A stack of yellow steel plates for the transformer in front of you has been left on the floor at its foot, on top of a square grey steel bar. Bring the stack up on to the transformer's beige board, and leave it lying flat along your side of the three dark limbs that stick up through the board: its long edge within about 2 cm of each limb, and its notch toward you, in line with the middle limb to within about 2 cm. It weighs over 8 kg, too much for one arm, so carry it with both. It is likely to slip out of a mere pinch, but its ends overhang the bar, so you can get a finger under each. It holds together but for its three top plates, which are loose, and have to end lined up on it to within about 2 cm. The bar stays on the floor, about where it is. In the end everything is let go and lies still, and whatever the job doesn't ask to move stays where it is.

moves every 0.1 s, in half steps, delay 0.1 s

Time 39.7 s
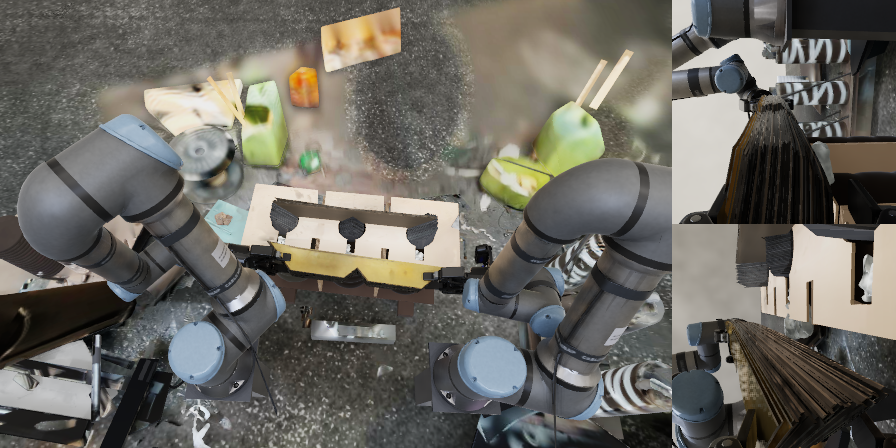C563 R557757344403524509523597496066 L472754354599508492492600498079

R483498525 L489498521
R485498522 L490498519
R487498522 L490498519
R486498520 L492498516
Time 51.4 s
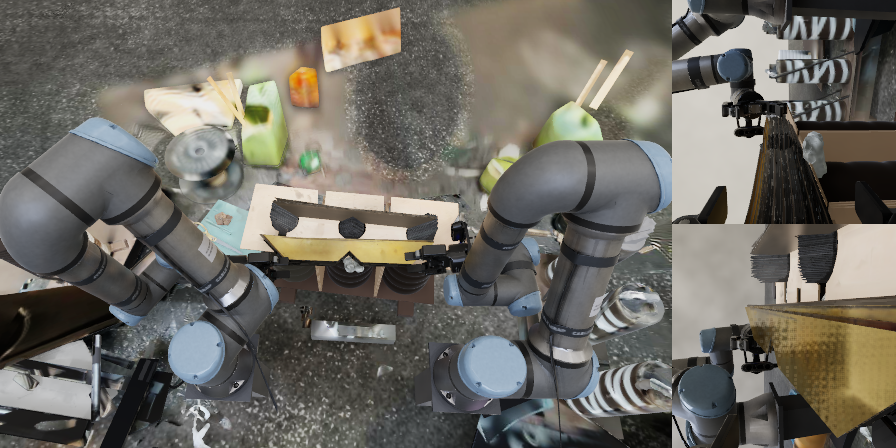C563 R544750352403522499522597499088 L472755350600507505493600496087

L509464502
L507462504
L507468513
L505474521
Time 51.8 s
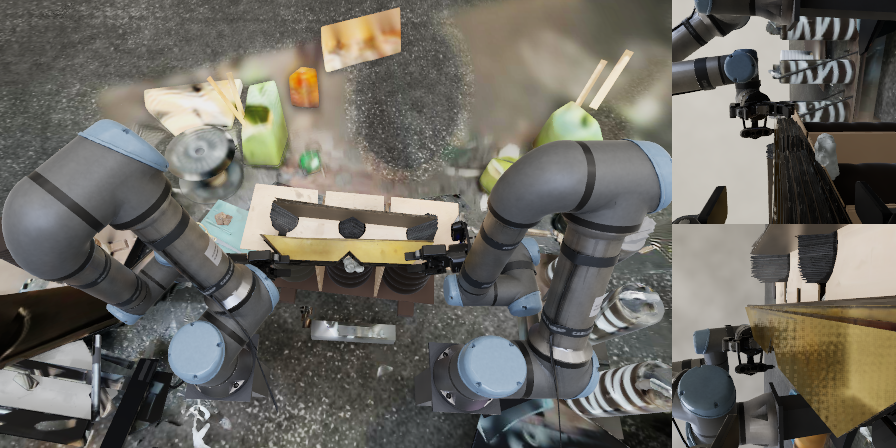C563 R544750352403522499522597499088 L473751351600507505493600496087

L503482520
L502490524
L500494525
R500500502 L500498525
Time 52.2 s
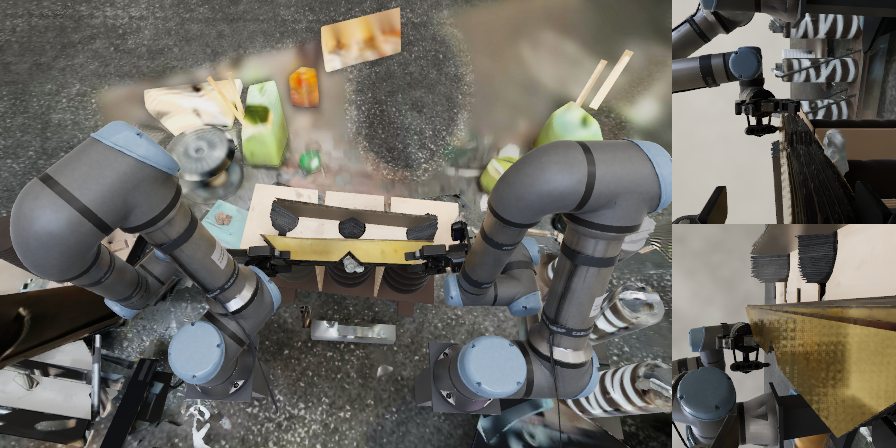C563 R544750352403522499522597499088 L474749353600507504493600496087

R499500502 L499500529
L498500532
L497502530
L499502527
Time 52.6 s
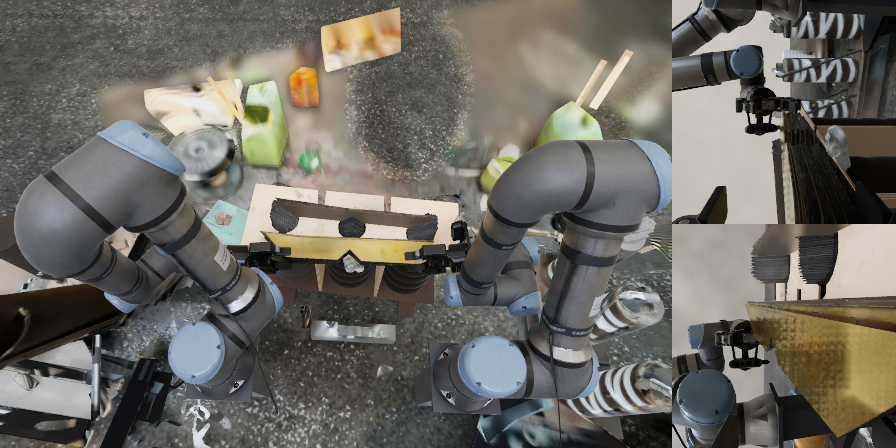C563 R544750353403522499522597499088 L474748355600507504493600496087

L498502525
L498502525
L498500523
L498500523
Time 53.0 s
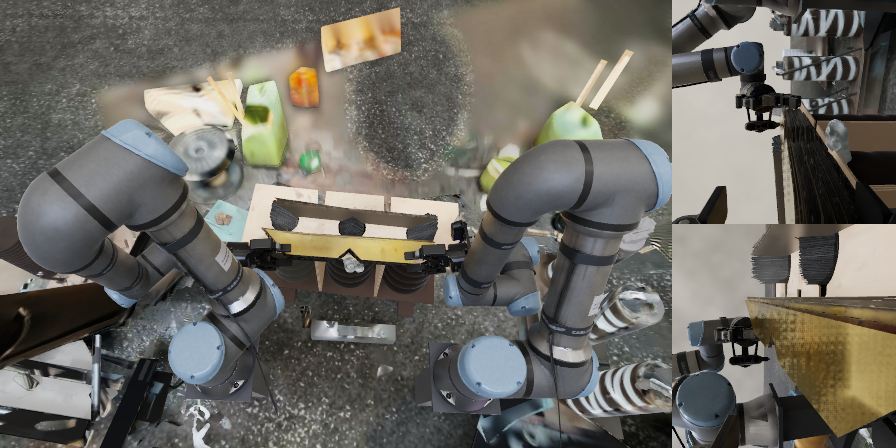C563 R544750353403522499522597499088 L474749357600507504493600496087

R500500500 L497500521
L497502519
L498502517
L498502517
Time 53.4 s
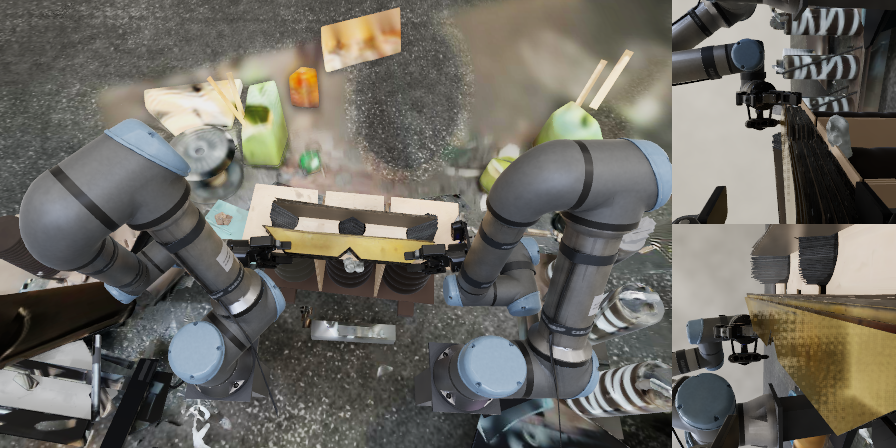C563 R544750353403523499523597499088 L474748359600507504493600496087

L498502517
L500500500500500500500
hold
L500500490
L500500490
L500500494
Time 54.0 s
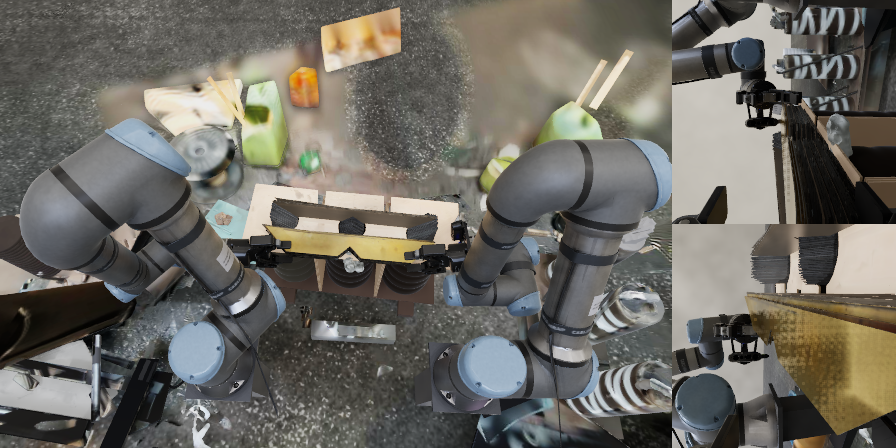C563 R544750353403523499523597499088 L474748359600507504494600495087

L500500500
L499500504
L500500508
L500500510
L500500510
